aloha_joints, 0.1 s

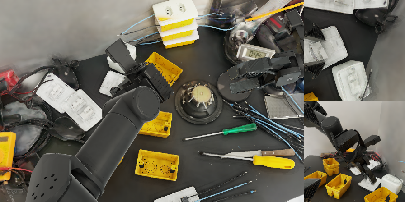R joints -23 -57 23 -81 -113 71 22, 416 -179 222, 18 94 -28, 4 -29 -96, 97. L joints -53 1 -73 -49 101 6 66, 593 41 26, 51 24 -83, 43 -91 0, 45. Camera 164 91 865, 38 -13 -92, -33 -94 0
[-0.918, 0.016, -1.274, -0.849, 1.759, 0.097, 1.155, 0.42, -0.399, -0.995, 0.394, -1.412, -1.965, 1.244, 0.381, 0.90]

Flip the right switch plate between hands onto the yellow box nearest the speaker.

[-0.920, 0.039, -1.266, -0.915, 1.763, 0.099, 1.200, 0.22, -0.399, -0.995, 0.394, -1.412, -1.965, 1.243, 0.381, 0.90]
